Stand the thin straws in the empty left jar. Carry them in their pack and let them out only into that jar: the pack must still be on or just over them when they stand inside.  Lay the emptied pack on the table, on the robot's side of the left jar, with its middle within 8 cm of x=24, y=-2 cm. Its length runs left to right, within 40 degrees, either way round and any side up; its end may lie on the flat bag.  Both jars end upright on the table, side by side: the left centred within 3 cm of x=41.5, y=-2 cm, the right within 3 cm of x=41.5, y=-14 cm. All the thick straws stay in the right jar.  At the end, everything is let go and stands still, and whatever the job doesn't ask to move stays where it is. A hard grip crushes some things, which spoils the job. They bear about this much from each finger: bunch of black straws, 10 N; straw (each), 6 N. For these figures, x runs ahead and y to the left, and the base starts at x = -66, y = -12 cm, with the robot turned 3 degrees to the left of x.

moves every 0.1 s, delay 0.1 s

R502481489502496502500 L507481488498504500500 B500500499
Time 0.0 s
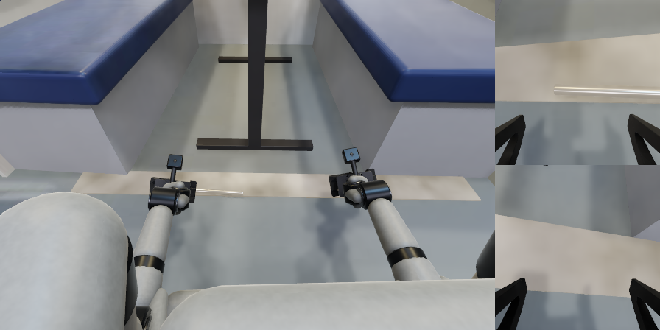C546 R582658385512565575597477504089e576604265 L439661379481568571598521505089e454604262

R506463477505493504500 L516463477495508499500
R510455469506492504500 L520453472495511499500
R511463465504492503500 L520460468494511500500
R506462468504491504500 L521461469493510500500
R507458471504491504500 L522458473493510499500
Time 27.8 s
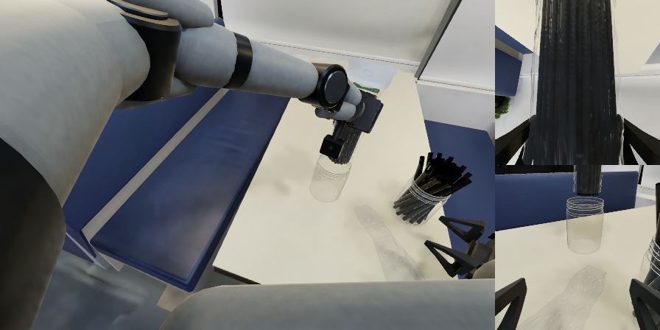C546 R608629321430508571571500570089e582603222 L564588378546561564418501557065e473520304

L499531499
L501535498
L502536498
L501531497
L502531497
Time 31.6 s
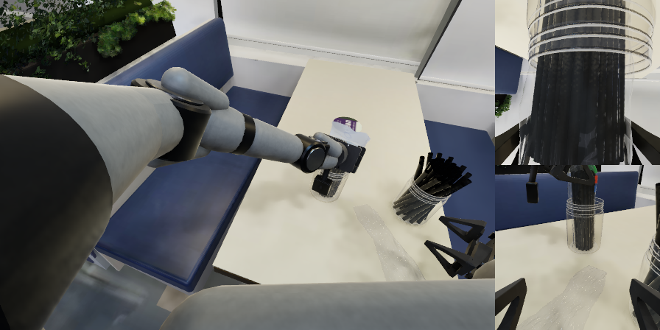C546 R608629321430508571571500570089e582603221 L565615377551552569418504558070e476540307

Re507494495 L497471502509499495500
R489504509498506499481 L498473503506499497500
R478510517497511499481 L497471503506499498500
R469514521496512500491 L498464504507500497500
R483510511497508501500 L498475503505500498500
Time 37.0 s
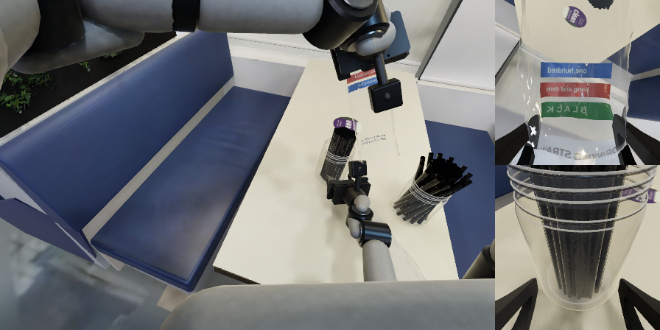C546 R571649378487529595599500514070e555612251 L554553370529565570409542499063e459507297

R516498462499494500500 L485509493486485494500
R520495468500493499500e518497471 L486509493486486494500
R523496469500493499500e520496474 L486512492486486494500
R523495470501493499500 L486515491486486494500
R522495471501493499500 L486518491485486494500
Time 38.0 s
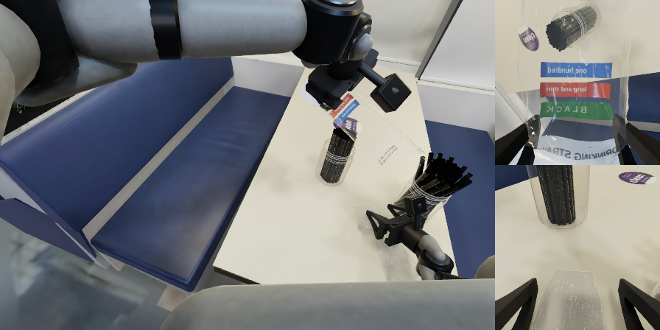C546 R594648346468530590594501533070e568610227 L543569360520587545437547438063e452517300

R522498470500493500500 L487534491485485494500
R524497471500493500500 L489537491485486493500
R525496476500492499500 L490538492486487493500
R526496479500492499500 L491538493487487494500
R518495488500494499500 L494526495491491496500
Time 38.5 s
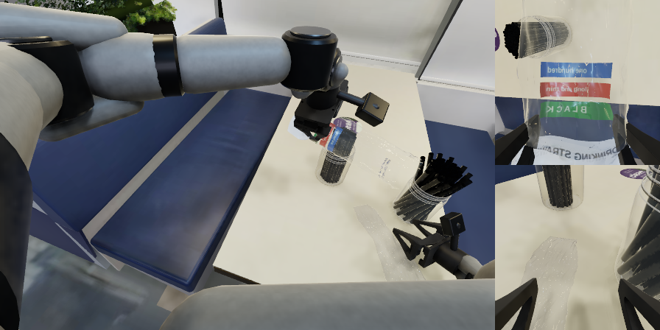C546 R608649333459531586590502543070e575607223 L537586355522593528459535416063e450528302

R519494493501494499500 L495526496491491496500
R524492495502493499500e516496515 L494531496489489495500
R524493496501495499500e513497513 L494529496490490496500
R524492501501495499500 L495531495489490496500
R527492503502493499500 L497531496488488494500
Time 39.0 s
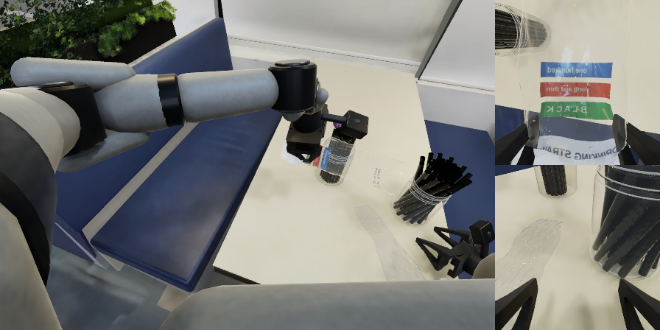C546 R618649330453531583587502549070e582605228 L536598353527595518474525407063e448539302

R522492503501494499500 L497526497491491496500
R520491506502495499500 L496524495491492497500
R521492506502495499500 L498519497491492496500
R523493505501495499500 L498520498491491496500
R512491505501495499500 L497515497494494498500
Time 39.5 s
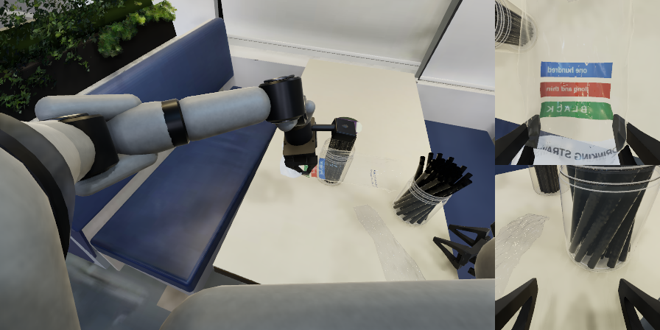C546 R631649331448531580584503554070e590602237 L534609352532594508490512401063e448548302

R510491505501496499500 L500508497495495498500
R509494504501496499500 L500504499495495498500
R510495503501497499500 L500506499495495499500
R508492504502497499500 L499506498495496499500
R507492503502497499500 L500505498496496499500
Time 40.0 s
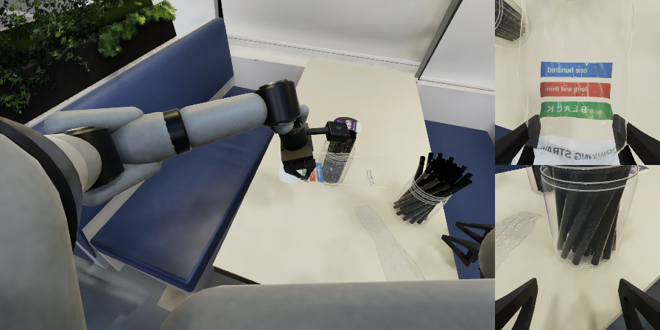C546 R635648333446530578583502556070e596599244 L534611352535594505496506400063e448552301

R507494502501497499500e514488508 L499505499496496499500
R507494502501497499500e515487508 L499505499496496499500
R510493502501497498500 L499505499496496499500
R508492502 L500504498497498499500
R501492503 L500503498
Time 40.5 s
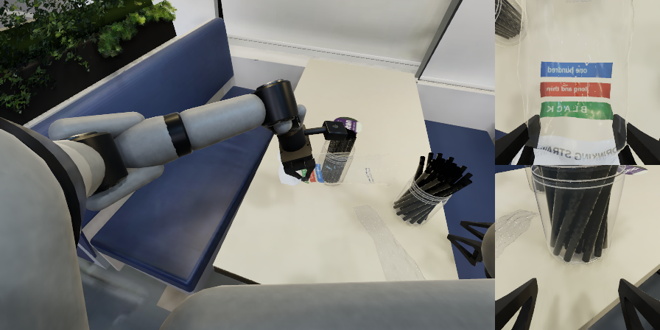C546 R639648333444530577581502558070e599595248 L534612352537593503501502400063e449554301

R499494502 L499502499
R499495501 L499502499
R499494501 L500502499
R499495500
R500496500
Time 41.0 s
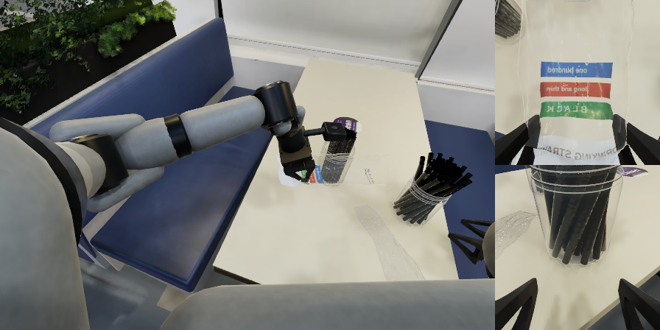C546 R639648333443530577581501559070e600595250 L534613352537593502502501400063e449555301

R500497500
R500497500
R500498500
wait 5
R493506511 L499510500
R485514521 L499521500
R487513521 L500520499
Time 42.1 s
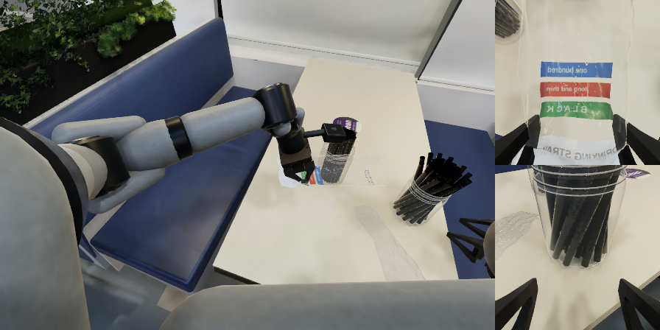C546 R636649336442531575579501561070e600594253 L534616352538593501502500400063e449557301

R487511522 L500523499
R485511525 L502526500
R479507530e495500512 L500533499
R478502530 L501534497
R479499528 L501532498
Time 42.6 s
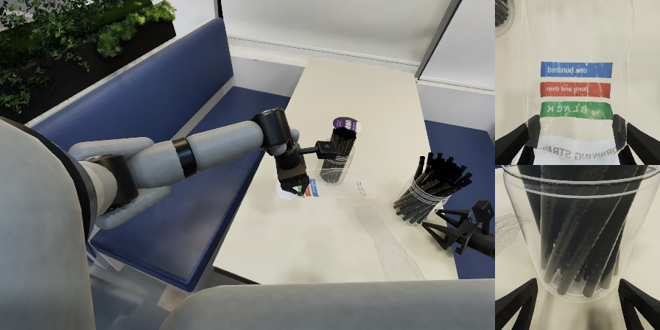C546 R629653347442530576580500561070e599593261 L534628352537593501502500400063e451563299

R477502526 L501531498
R475504526 L501532498
R475505526 L501532499
R476502528 L501530498
R476498531 L502527498
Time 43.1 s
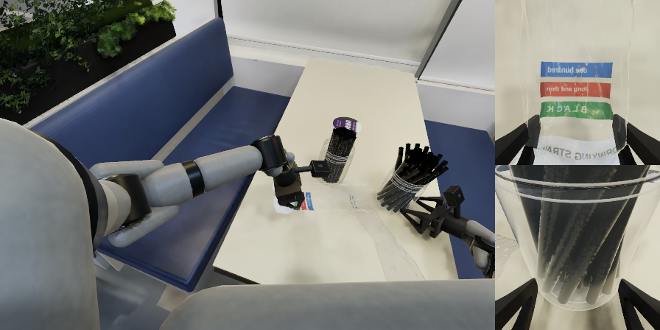C546 R617654359442530576580500560070e595595264 L533646352537593501503500400063e454570297

R477498530 L502522498
R476499529 L502519498
R476500529 L502514499
R476501529 L501511499
R485502518499501501520 L501504500501500500528
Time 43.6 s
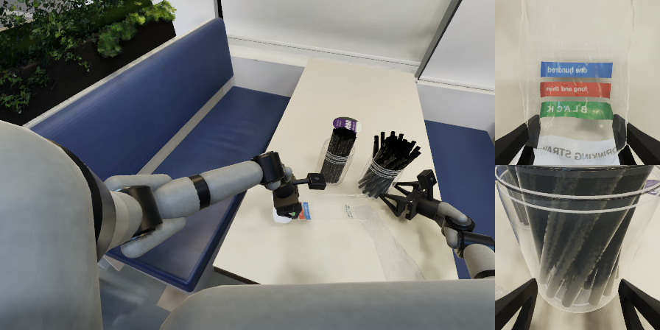C546 R607653371442530576579499561070e592594270 L534654351537593501502500400063e457574296

R493500508499501501520 L501500501501500500528
R499501502499502500512 L501499501501500500518
R499502501
R500503499
R500503499
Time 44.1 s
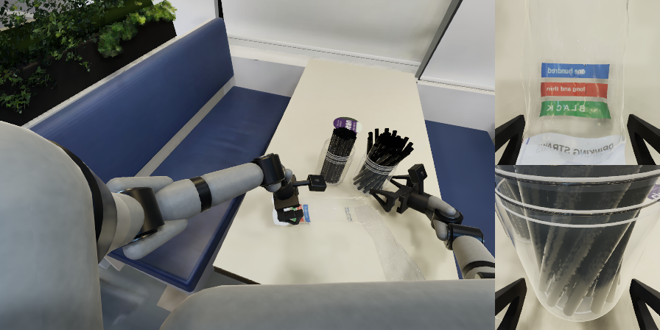C546 R604653375443529576580500560089e591594272 L534655351537593501502500400089e457575296

hold
R505498492 L500484501
R511496483 L500469500
R514499481 L501468501
R516494478 L496468502
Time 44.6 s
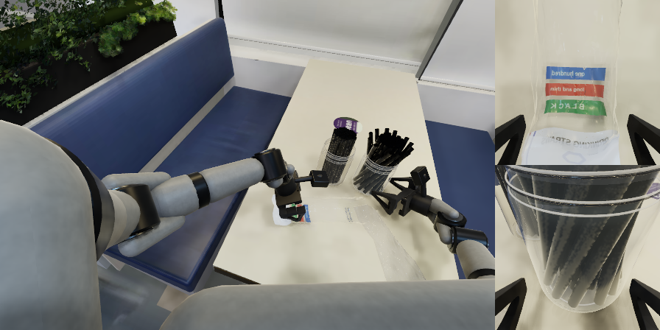C546 R607653371444530577581500559089e592596266 L535647352538592503502502400089e455572296

R513485480 L493469500
R514484480 L493469500
R516482475 L488462501
R516475471 L479455500
R512482479 L482468504
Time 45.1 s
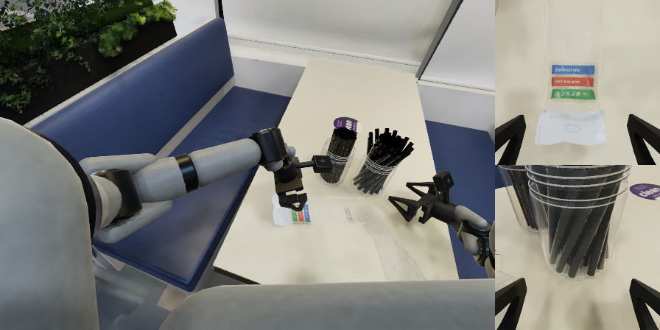C546 R615643361444529577581500559089e596597255 L531632350538592501501500400089e450566298

R504495490 L490486505
R497502497 L498499498
R497500499 L499501496
R497499499 L498500497
R497498499 L498500497
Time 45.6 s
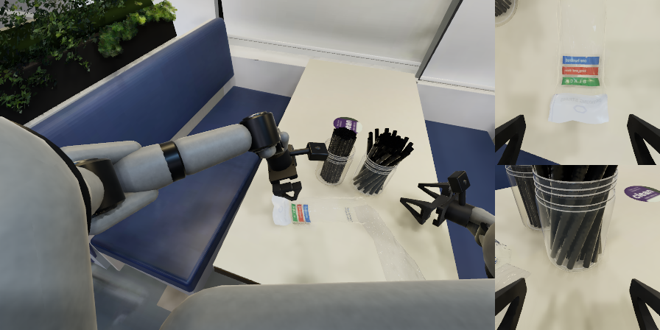C546 R617642359444531577581499559089e598597250 L529628352538593503502502400089e446562298

R498499499 L499499498
hold
hold
hold
hold
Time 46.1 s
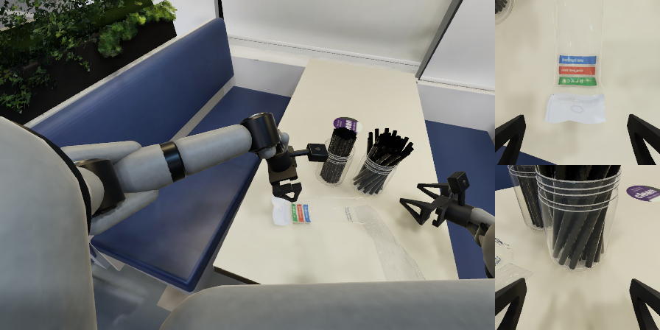C546 R616642359444531577581500559089e598597249 L529628352538593502502501400089e446562298

hold
hold
hold
hold
hold
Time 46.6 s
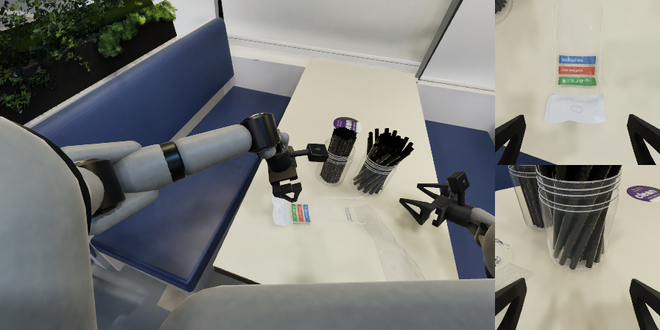C546 R616642359443531577580500559089e598597249 L529628351538593502502501400089e446562298

hold
hold
hold
hold
hold
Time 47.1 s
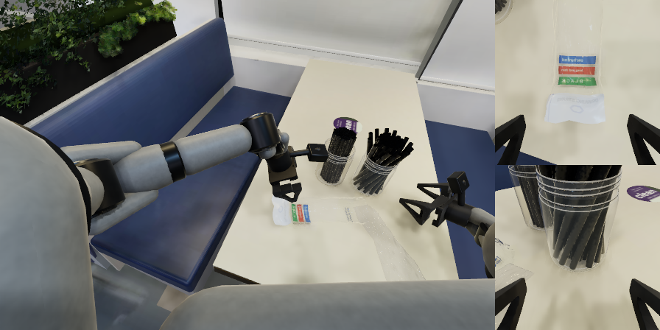C546 R616642359443531577580500559089e598597249 L529628351538593502502501400089e446562298

done
